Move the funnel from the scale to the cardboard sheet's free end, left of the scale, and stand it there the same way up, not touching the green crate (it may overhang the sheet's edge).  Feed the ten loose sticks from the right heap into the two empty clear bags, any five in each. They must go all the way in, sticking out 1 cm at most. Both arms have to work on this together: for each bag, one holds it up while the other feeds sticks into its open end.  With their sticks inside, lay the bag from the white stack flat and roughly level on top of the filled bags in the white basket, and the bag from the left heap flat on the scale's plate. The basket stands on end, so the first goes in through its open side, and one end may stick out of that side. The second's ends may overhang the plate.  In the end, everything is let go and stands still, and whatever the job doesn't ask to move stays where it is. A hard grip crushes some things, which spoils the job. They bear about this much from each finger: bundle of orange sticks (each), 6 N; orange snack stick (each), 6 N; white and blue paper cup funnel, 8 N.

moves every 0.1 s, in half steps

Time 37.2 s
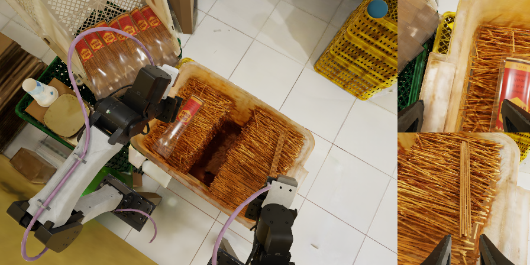C576 R544665256527565571595492471024 L474667316520583553592503460067

L556506440502528493500
L550508446499522492500
L533508460496516493500
L529502467498512492500
L527494472499510492500
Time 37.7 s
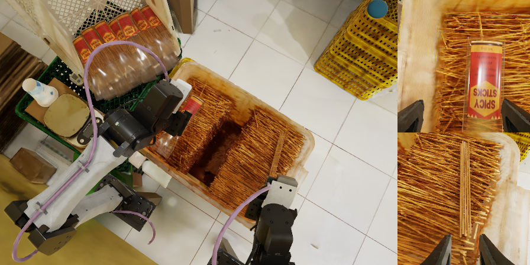C576 R544665256527565571595492471024 L480670309525583550586504450067

L528496470499512492500
L524494471501510491500
L523492474501508489500
L523490474501508489500
L522488478501508489500
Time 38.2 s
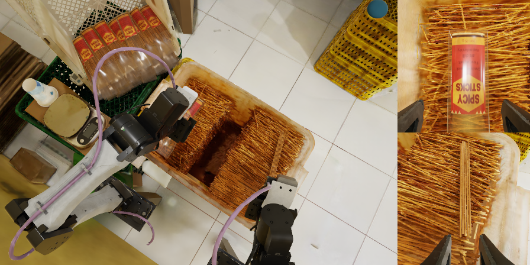C576 R544665256527565571595492471024 L484672305528584547583504444067

L522490478501508489500
L517488482501506489500
L515486482501504489500
L512484486501504489500
L512484486501502489500
L510484486501502489500
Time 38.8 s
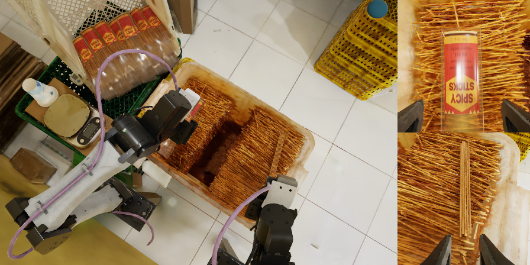C576 R544665256527565571595492471024 L485672304529584546582503443067

L510484486501502489500
L509486489501502491500
L506494494
L506500498
hold
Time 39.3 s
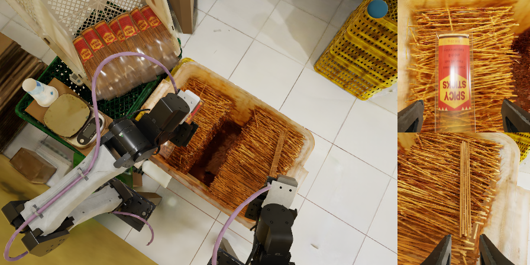C576 R544665256527565571595492471024 L486671303533582547582500442067

hold
hold
R506512517496500501500 L504516518
R511522534494502500500 L505532534501498502500
R516532543492502502500 L506546538
R515530546495500504500 L505550536
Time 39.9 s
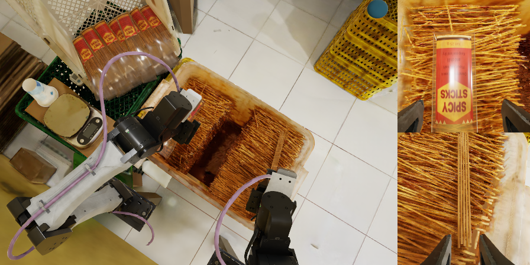C576 R546670260528569566595490470024 L487676305532583546582500443067

R511522534 L507544527
R504520526505498503500 L507538523
R499516517506496500500 L504528520
R499512511 L502518518
R499510504 L501508516
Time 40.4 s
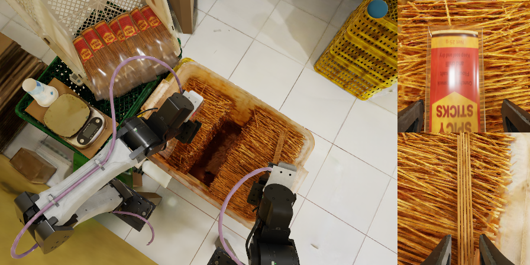C576 R547673264528568568595491470024 L488682307533582547582499443067

R500510500 L500506513
R499512498 L497508511
R499512498 L494508508
R501512497 L494508508
R501512497 L494508508
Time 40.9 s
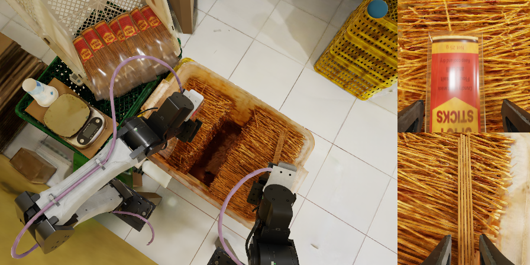C576 R547673264528567569595492470024 L489682308533582547582500443067

R501512496 L496508506
R501514496 L497506503
R501514496
R501514496
R500514494494500502486 L497492499498498501482
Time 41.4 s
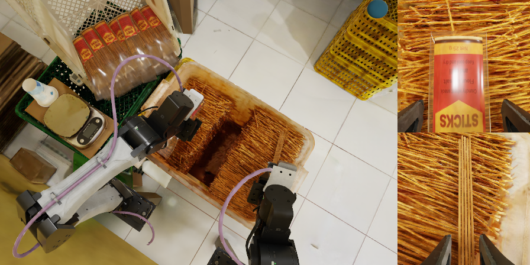C576 R547673264527566570595492471022 L488683309533582547582501442063

R500512494494500502486 L497480497498498501482
R502504493494502500492 L497460497498492501490
R503494491494504500500 L497438499500488500500
R499482490494504500500 L499416503501472497500
R495470491494504500500 L495408504500458500500
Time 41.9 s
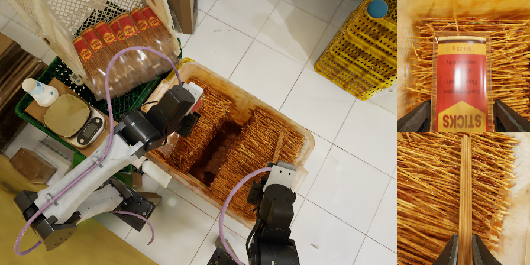C576 R547673264526568568596492472012 L489673310530581550585500448053

R473458496496494499500 L485412505498448501506
R453444505499486498500 L473420509497442503500
R431432514506476498500 L446440515494438502500
R423422521510474499500 L433452520493438498500
R421422523512474498500 L416472525494440494500
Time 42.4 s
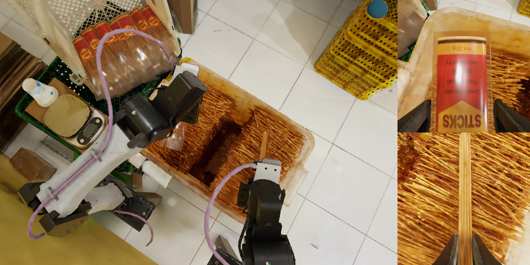C576 R536669263518574565598489485012 L486659314517581556597497476053

R419426524513474500500 L406480535495442491500
R418430525513474500500 L405486539496448489500
R418434525515474499500 L412484539499452485500
R416434525515472499500 L419482537501456483500
R416438525515472501500 L425482535502460480500
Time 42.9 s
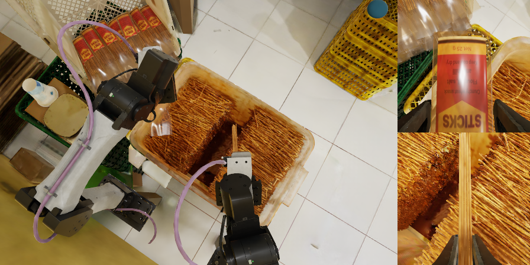C576 R520665266506575566599488505012 L467660324502583556599491510053

R412438526515472501500 L428482536504462480500
R409440525516472503500 L431480539504462480500
R406440526514470504500 L433482541504462480500
R407438526514470506500 L434482544504464480500
R404438527514470506500 L435482546506462479500
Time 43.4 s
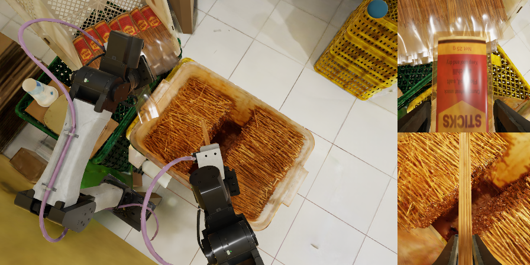C576 R505663269495576565596486523012 L451660332495583556592482536053

R402440523513470506500 L438482548506464479500
R426446518513478508500 L462482533505474484500
R432448516513478508500 L485482519506486487500
R435448515513480508500 L504482507506496492500
R428442517514478510500 L507482502504498494500
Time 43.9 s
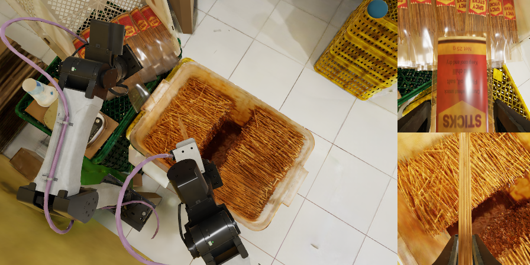C576 R494661271488577562593486535012 L444660337493583555585476547053

R442446515514482510500 L503482501505496496500
R449450512514484510500 L503482501505496496500
R453450511514486510500 L503486501
R449448512514486510500 L502490499
R451448512514486510500 L502494499
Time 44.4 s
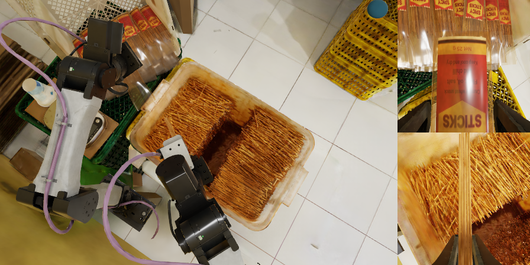C576 R487661273483578561589486543012 L444658337494582557584473548053

R455448510514488510500
R457450510514488510500
R455450510512488511500 L499502496
R458450512512488511500 L499504496
R463450510514490510500 L499502496
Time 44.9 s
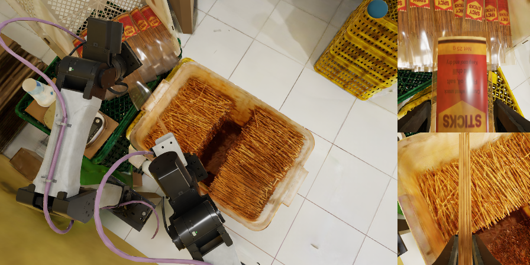C576 R484660273481578560587486547012 L444657337494582557584473548053

R469452508514492512500 L497502499
R472452505514494512500
R473452507514496512500
R475452506514496512500
R475452506514496512500
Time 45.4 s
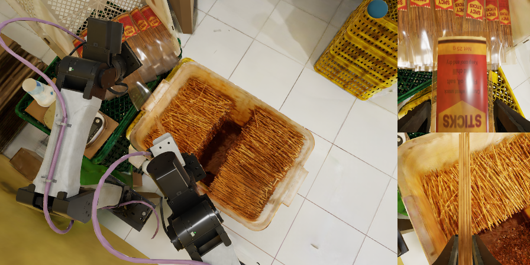C576 R482659273479577560586486548012 L444657337494582557584473548053

R480456509514496510500
R486464509511498509500
R492476507506500506500
R494488502
R498496501
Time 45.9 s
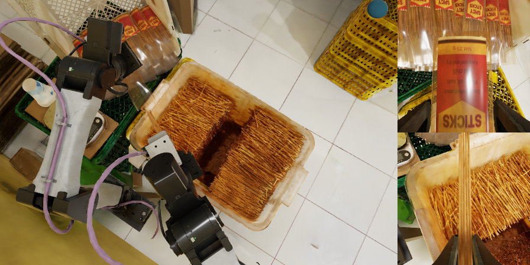C576 R480654274475573563586487549012 L444657337494582557584473548053

hold
hold
hold
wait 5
L504496492
L506490487
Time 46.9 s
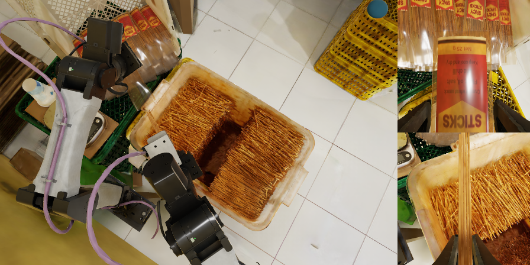C576 R480654274475573563587488549012 L444657337493582557584474548053

L508486479
L512482473
L515482468
L516480463
L514482460
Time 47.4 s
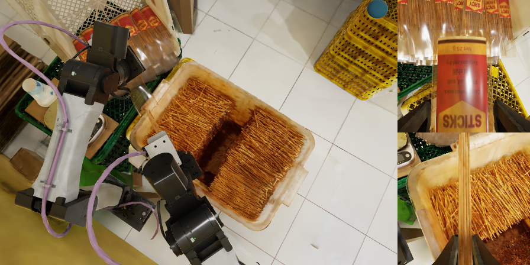C576 R480654274475573563587488549012 L446657333493583556585475547053

L514490460
L514498458
L514504460
R493502511 L507504470
R485500524 L500502479
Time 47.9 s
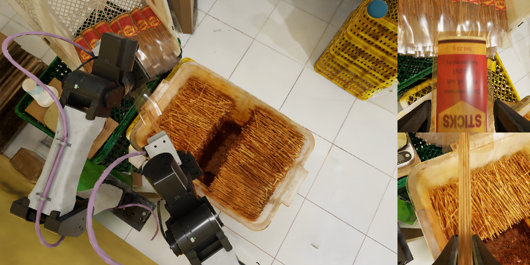C576 R480654275475573563587488549012 L450655327494582557585474546053

R476498542 L496502487
R469492552 L496502489
R478492536 L499502490
R481492531 L499502490
R484492528499500498500 L499500490
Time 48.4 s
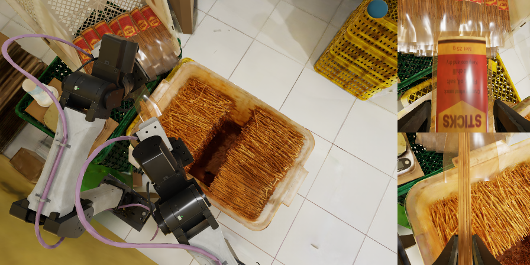C576 R475654282475573563586488549012 L450655326493582557584474548053

R481490533 L500500494
R489496525
R493502517
R494498514
R494496519
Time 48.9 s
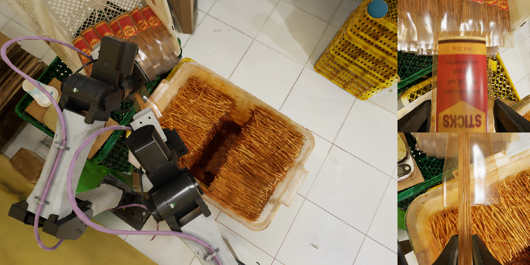C576 R472653287475573563586488549012 L450655326493582557584474548053

R492496520497500499500
R494500519
R494500519
R497502516
R501502510
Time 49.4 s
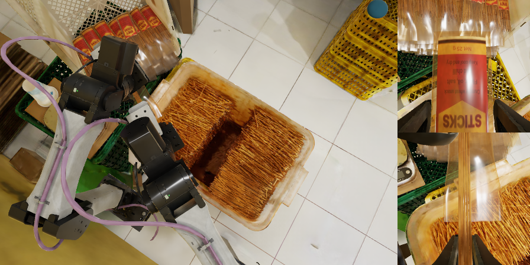C576 R469653290474574562586488549012 L450655326493582557584474548053

R504502507
R504502505
R504500505
R504500505
R504500505
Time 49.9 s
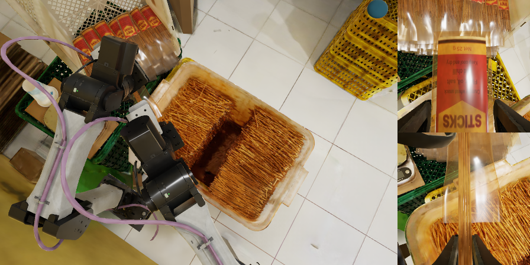C576 R470653290475574562586488549012 L450655326493582557584474548053

R503502503
hold
hold
hold
hold
R510498480499500498514 L490502516
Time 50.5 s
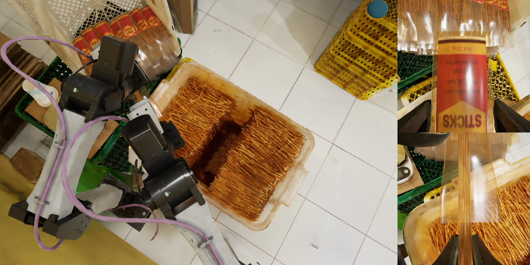C576 R470653290475575562587488549014 L450655326493582557584474548053

R522496459499500498514 L480502530
R535496440499500498508 L468516519491496490500
R544484427 L461526504483492480500
R549468423508500504500 L462536481476490470500
R551466425508500504500 L464548461469490464500
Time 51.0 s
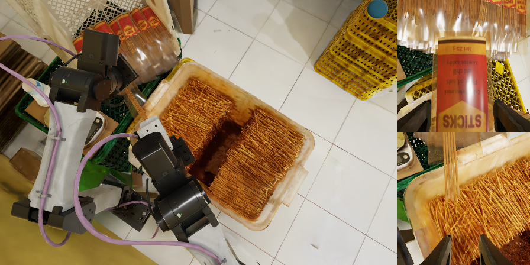C576 R477654280476576560586488549024 L441660327495587549577472557053

R554474428507500502500 L468558447464490461500
R558480433 L470556440464490459500
R564486431 L474550439466490459500
R566488430 L474546439465490457500
R544494448 L474546439467490456500
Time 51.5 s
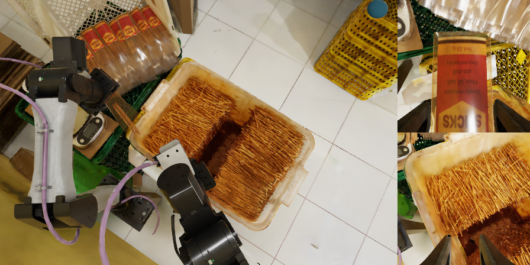C576 R488649268476574563587488548024 L431671317509595529562472573053

R525500467 L476548438465490457500
R507508483 L478554440464490455500
R505514488 L479554442464490455500
R505514490 L478548446464490453500
R503512491 L481544449464490455500
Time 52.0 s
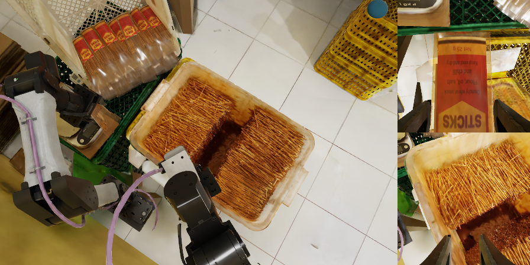C576 R490649265476575562587488548024 L421683307528595509546478586053

R504506492 L479546454471506469500
R502496493 L477548455477520482500
R503494495 L466546467486534494500
R501496497 L453548479489540504500
L449544493502538512500
